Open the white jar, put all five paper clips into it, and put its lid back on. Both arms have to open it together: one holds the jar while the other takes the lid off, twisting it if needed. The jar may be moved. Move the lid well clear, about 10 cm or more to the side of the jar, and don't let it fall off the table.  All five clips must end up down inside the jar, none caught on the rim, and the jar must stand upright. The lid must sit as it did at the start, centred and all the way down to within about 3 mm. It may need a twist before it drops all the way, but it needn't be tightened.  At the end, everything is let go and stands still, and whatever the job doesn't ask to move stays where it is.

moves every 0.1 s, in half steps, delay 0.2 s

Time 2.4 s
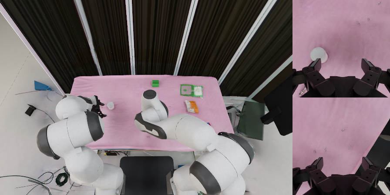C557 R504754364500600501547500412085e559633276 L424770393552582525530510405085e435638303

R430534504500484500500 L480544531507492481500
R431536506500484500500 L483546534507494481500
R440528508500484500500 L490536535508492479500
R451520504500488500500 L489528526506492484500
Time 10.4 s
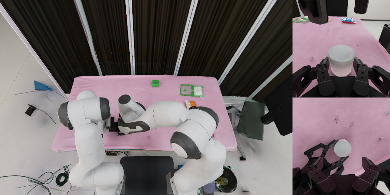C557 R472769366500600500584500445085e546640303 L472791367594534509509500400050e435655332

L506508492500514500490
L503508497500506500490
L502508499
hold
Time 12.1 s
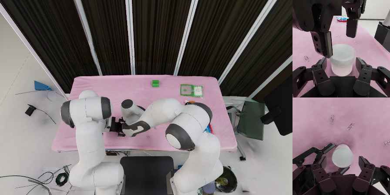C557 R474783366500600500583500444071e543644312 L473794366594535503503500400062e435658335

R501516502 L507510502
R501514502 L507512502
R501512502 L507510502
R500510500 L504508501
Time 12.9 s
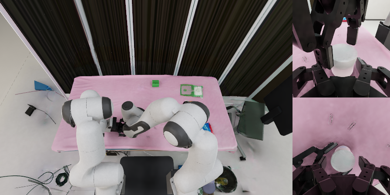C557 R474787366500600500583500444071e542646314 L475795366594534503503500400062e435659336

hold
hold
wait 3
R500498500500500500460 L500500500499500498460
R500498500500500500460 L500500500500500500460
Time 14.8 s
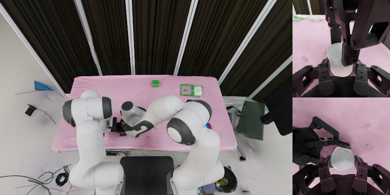C557 R474787366499600501583500556051e546647318 L475796366594534502503500400045e435659336

R500498500498466499490
R500494500498494501490
R500488500
R502484499
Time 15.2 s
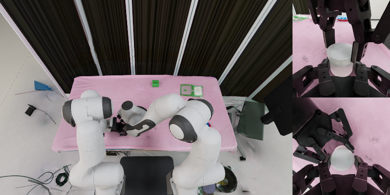C557 R474787366500600500564500577051e548647319 L475796366594534502503500400045e435659336

R501482498
R501484498
R501484498
R502486501
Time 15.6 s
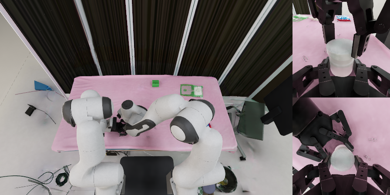C557 R473784366499600500564500577051e549646318 L475796366594534502503500400045e435659336

R502492501
hold
hold
hold
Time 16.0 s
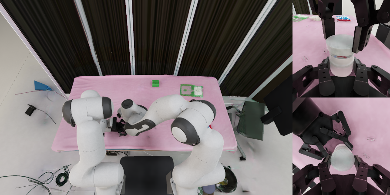C557 R474782366500600500564500577051e549645316 L475796366594534502503500400045e435659336

hold
R524486511500498500490 L500498500500500500523
R550474520500496500490 L500498500500500500523
R549476518 L500498500500500500523
R548486513500498500490 L500498500500500500516
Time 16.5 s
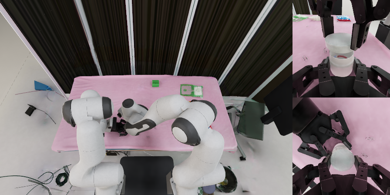C557 R478780369499600500563500578051e551644315 L475796366594534502503500400053e435659336

R550494514500496500490 L500498500500500500506
R549492518
R545496518 L477480499
R539500511498496501490 L452462500
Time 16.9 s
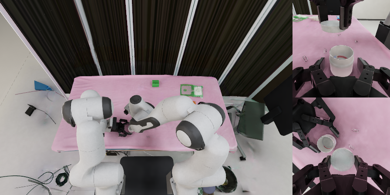C557 R490777373500600501562500579051e554641310 L475796366594534502503500400068e435658335

R553498517 L441452499
R562500525500496500490 L476458509495494510500
R561502521 L515466523490490522500
R546502515 L532472524494492521500
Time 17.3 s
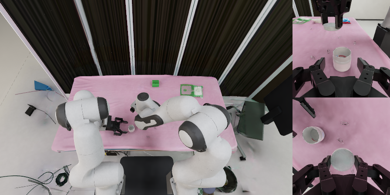C557 R500777376500600500560500580051e557639308 L465788367593536504505498400068e434652328

R548504519501496502490 L527480527494490521500
R552510520 L516494531490486524500
R548510519 L519492528494490521500
R545516518502496499490 L530492529492490521500
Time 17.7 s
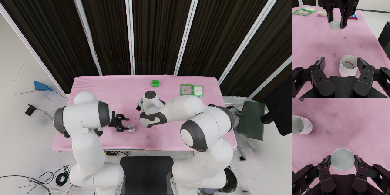C557 R510779380499600500558501581051e559639308 L470784373585552509514494401068e439645318

R541524517 L521506535487486527500
R552534520500496500490 L527508542489484533500
R550538520 L532508538488484531500
R534534517500496500490 L518520526488484531500
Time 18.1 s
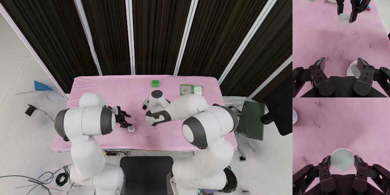C557 R521783384500600500556500583051e562640311 L476782381572568511524490403068e444641313

R527532515502494499490 L514522527488484531500
R522530512 L514522525486484531500
R522528510500496500490 L514524519486486531500
R515522508500494500490 L507520517488486531500
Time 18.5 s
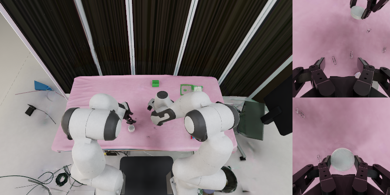C557 R528790387499600500554500584051e566643317 L479787385553584513539489408068e450641311

R511518509 L507518515488484531500
R508512506 L504512507493492519500
R507512504500496500490 L502512506491492519500
R506510505 L496512507490488522500
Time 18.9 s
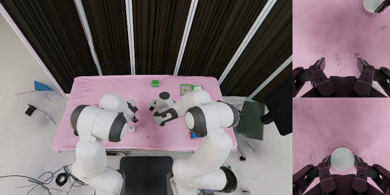C557 R531793388499600500552501586051e567645321 L481790388535593510548491413068e456643313

R506510505 L504510507492492521500
R506510505502498499490 L508510506492490521500
R506510505502496499490 L496512507490486528500
R503512503 L501512510488484535500
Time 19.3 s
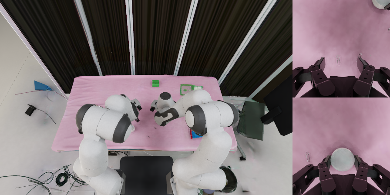C557 R532795388499600500550501587051e568646322 L481792389521598507557493418068e461644313

R501512502 L507512508487484533500
R499506502 L500508506491492519500
R499506502 L495502506498498507500
R499506502 L494500502
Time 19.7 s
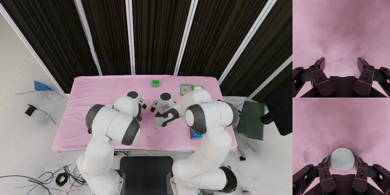C557 R532796388499600500549500587051e568647323 L482794390500600500565500424068e468646313

R499506502
R499506502
R499506502
R499506502
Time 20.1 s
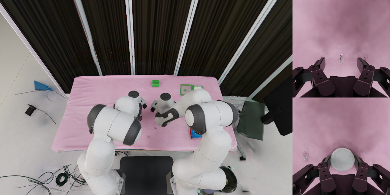C557 R532796388499600500549500587051e568647323 L481794390500600500565500424068e469647313

R499506502
R499506502
R499506502
R499506502
R499506502
R499506502
R499506502 L499508498500500500460
R499506502 L497514497500502500460
R499506502 L494518495500502500461
R499506502 L496510499500500500471
R499506502 L500506500500500500481
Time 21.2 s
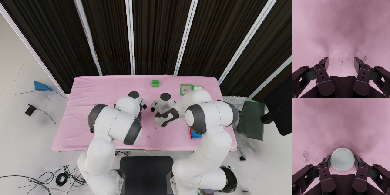C557 R532796388499600500549500587051e568647323 L481796390500600500564500424045e470647314

R499506502 L500506500500500500491
R499506502 L500510500
R499506502 L499510502
R499506502 L501508502
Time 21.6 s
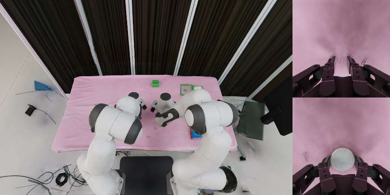C557 R532796388499600500549500587051e568647323 L481797389500600500565500424026e470648315

R499506502 L501506502
R499506502 L500504500
R499506502 L500504500
R499506502 L500504500
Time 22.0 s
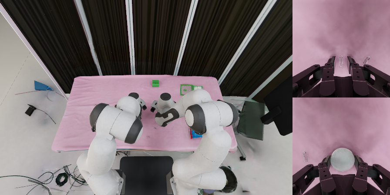C557 R532796388499600500549500587051e568647323 L481798389500600500565500424026e470649315

R499506502 L500504500
R499506502 L500504500
R499506502 L500504500
R499506502 L500504500
R499506502 L500504500
R499506502 L500504500
R499506502 L500504500
R499506502 L500504500
R499506502 L500504500
R499506502 L500504500
R499504502500500500517 L500504500500500500474
R499502502500500500517 L500502500500500500474
R499502502500500500517 L500502500500500500478
R500500500500500500511 L501498498500500500488
R500474500 L499498498500500500493
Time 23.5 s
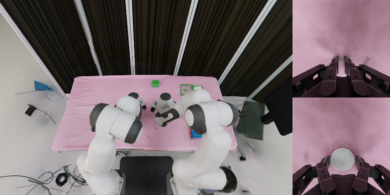C557 R532796389499600500549500587065e568646322 L481797390500600500565500424007e470649315

R500450500 L499498498500500500493
R489448478 L499486498498500501493
R476470455 L499474498
R472492450 L495450483500502500493
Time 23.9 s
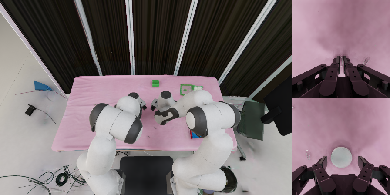C557 R532788388500600501549500587067e567644318 L481797390500600500564500424007e469647314

R481494466 L488438468500504500493
R487494477 L486440460498506501493
R481500472 L485448458499506502493
R480502468 L484452455501506502493
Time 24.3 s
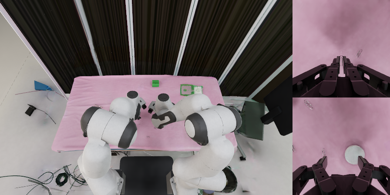C557 R527787380499600500549500587067e564640311 L480786385501600500562499422007e462641306

R487502477 L488468460
R490506482 L483480459500504500493
R491508484 L484494461499508502493
R492508486 L492496465
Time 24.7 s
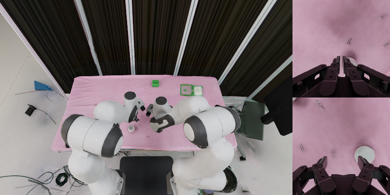C557 R524788375499600500549500587067e563639310 L477779378501600500559500419007e451636297

R493510490 L492498473500504500493
R496510493 L489504476501504502493
R493512492 L490506474500504500493
R493510492 L492504480502504499493
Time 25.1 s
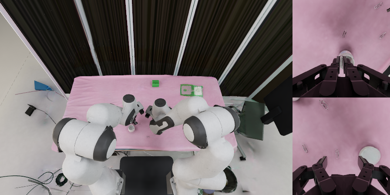C557 R522789372499600500549500587067e562640310 L475779371500600499555500417007e447635294

R497510497 L492506488500506500493
R496510495 L496510487
R497508497 L497506490500504500493
R497506497 L498508492
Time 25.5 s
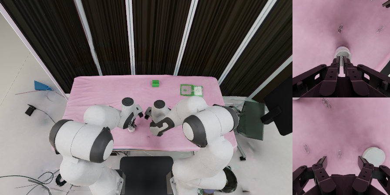C557 R521791371499600500549500587067e562640311 L474780368500600500553500415007e445634293

R497508497 L498510492500506500493
R496510495 L498512492500506500493
R497508497 L499510496
L499504498
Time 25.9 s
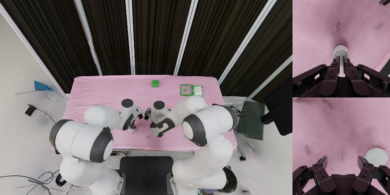C557 R520793370499600500549500587067e562641312 L474782366500600500549500413007e445634293

hold
hold
R498510501500502500460 L500504500
R496516501500502500460 L500508500
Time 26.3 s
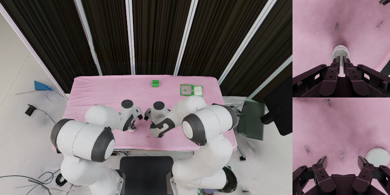C557 R520793370499600500549500587067e562641313 L474782366500600500549500413007e446635294

R496514501500502500462 L500508500
R499508502500502500471 L502508501
R501506502500500500480 L502508501
R501508502500500500489 L501512502
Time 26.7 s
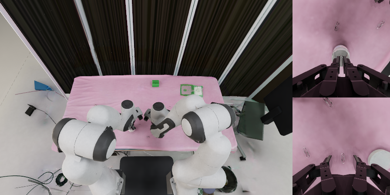C557 R520795370499600500550500587036e562642316 L474783366500600500549500413007e448635295

R501508502 L501512502
R501506502 L501512502
R498506501 L501510502
R498504501 L500508500
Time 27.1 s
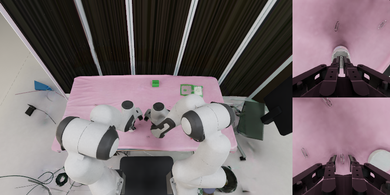C557 R520797370499600500550500587026e562643317 L474785366500600500549500413007e450635296

hold
hold
hold
hold
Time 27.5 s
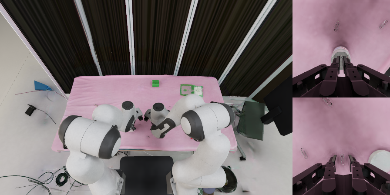C557 R520797370499600500550500587026e562643317 L474786366500600500549500413007e451636297

R498502501500500500474 L500500500500500500514
R498502501500500500474 L500498500500500500507
R499498498500500500477 L500498500500500500507
R503496497499500498487e500496494
R504496499499500498493 L500478500
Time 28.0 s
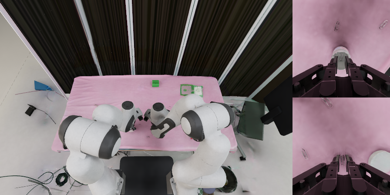C557 R520797370499600500550500586006e562643317 L474786366500600500549500413014e450636296

R503496497500500500493 L500456500
R504488499500500500493 L479442498
R503480497 L453444497498502501500
R503474497 L443450496501504502500
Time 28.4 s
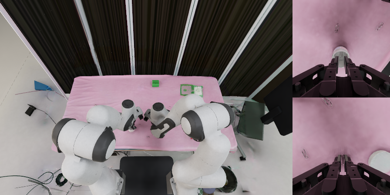C557 R520796370499600500550500586007e562643316 L473779366501600500549500413014e443634291

R479464494499498498493 L444460496
R458456492499494498493 L442470495500504500500
R445448491499494498493 L436480494
R469466495 L460484498
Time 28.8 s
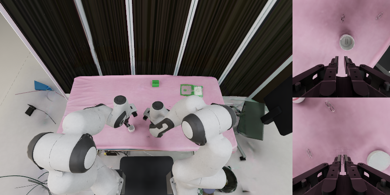C557 R515790369499600500548500588007e561640311 L461770366500600500547500412014e431633282

R467476495498496501493 L459490496
R452478494 L451498496501504502500
R433468491499494498493 L428496497
R460478493 L455494497
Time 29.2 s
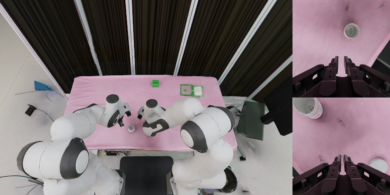C557 R505784369498600500546501589007e558639307 L451768366499600500546500411014e426634276

R465488496499498498493 L463496496499504498500
R455494497500496500493 L455500497
R439492493500494500493 L441500499498504501500
R443494492499494498493 L443496498
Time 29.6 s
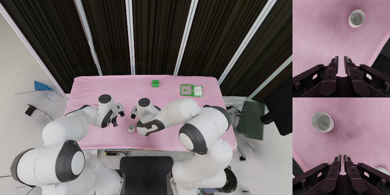C557 R494780368499600500543500590007e556639307 L441768365500600500544500410014e423635273

R453498497499494498493 L456496499500504500500
R464502498 L464498498
R472500498499496498493 L470500497500504500500
R479500498499494498493 L475500499
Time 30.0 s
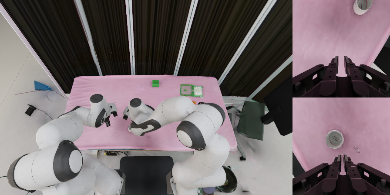C557 R483780367499600500539501592007e554641312 L431767365500600500542500409014e422635271

R476500497499494498493 L473500500
R479502498499494498493 L475500499500504500500
R485500500 L482502497
R487500500500496500493 L485500498
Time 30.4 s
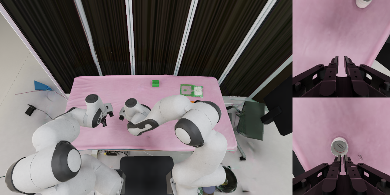C557 R478780366499600500535501594007e552643315 L426767365500600500540500408014e421635270

R491500498 L485500500
R491502498499496498493 L485500500500504500500
R489502499501494498493 L485500500
R489502499501494498493 L483500499500504500500
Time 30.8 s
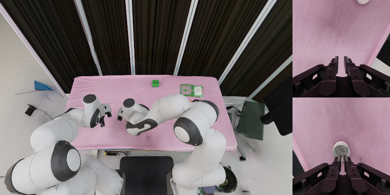C557 R475781366499600499532501595007e551644316 L424767365500600500538500408014e421635270

R498500499 L489500499
R502500499 L496500499
hold
hold
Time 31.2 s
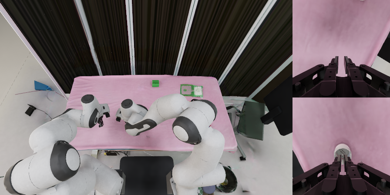C557 R474782366500600500530500595007e550645317 L421767365501600500537500407014e420635270

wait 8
R500506500
R498512499
R496516499
R494518502
R495516504
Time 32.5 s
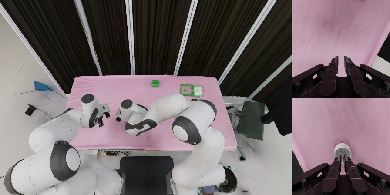C557 R474783365500600500530500595007e550646318 L421767365500600500536500407014e420635270

R497514503
R496508501
R497504503
R497502503
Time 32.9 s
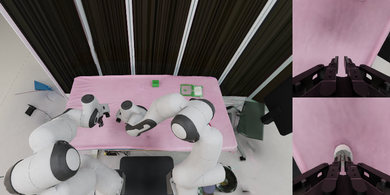C557 R473785366500600500530500595007e549647320 L421767365500600500536500407014e420635270

hold
hold
hold
hold
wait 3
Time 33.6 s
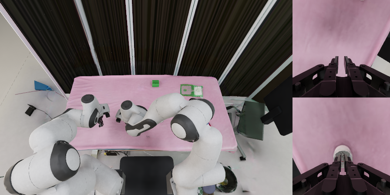C557 R473785366500600500530500595007e549647320 L421767365500600500536500407014e420635270

R500500500499500502514 L500500500500500500512
R500500500499500502507 L500500500500500500512
R502500499500500500507 L500500500500500500509
hold
R499476498
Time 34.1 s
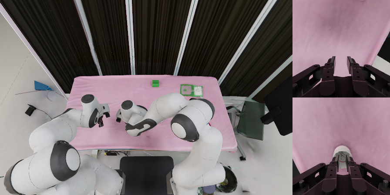C557 R473786366499600500530500595016e550647320 L421767365500600500536500407026e420635270

R502454501
R528464517500496500500
R552494528498492501500
R568516538496494501500
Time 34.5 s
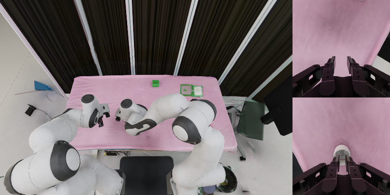C557 R474779367500600501529499596014e551645318 L421767365500600500536500407026e420635270

R542508529499496502500
R534502523501494502500 L526506505
R543502525500492500500 L553510509
R566506539500494500500 L571516514500502500500
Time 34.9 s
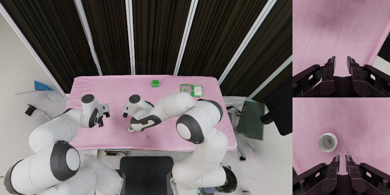C557 R484781374499600500524501597014e556644317 L422767365500600500536500407026e421635271

R545504530 L543512512
R536504523501494502500 L539510511
R541504525500492500500 L547508511500502500500
R565506541500494500500 L569514513
